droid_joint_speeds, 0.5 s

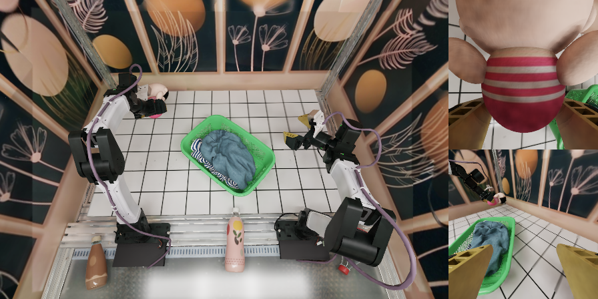R joints -18 67 37 7 -63 -21, 331 -268 239, 69 70 -19, 71 -71 0, 92. L joints 4 113 96 -44 14 -6, 489 298 150, 48 -20 -85, 5 -96 26, 79. Camera -111 -2 849, 50 -1 -87, -2 -100 0

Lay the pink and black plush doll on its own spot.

[0.00, 0.00, 0.00, 0.01, 0.00, 0.00, 0.00, 0.13, 0.29, -0.11, 0.45, -0.17, 0.09, 0.59]
